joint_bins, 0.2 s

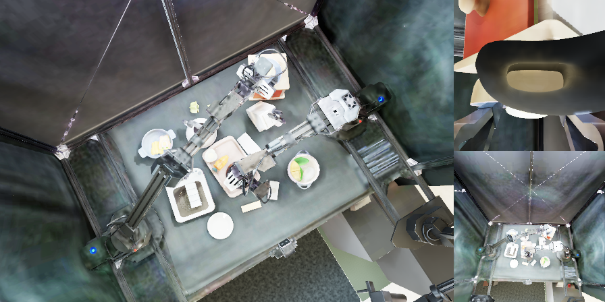R joints 1 31 -9 0 67 -102, -3 13 40, 1 -1 -100, 23 -97 1, 50. L joints 20 57 -57 -2 27 1, 266 -258 152, 29 -84 -45, 94 33 0, 57. Camera -83 119 1127, 16 -10 -98, -49 -87 0

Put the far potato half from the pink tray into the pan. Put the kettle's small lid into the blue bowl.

128 125 125 128 133 128 211 128 119 144 128 122 129 243
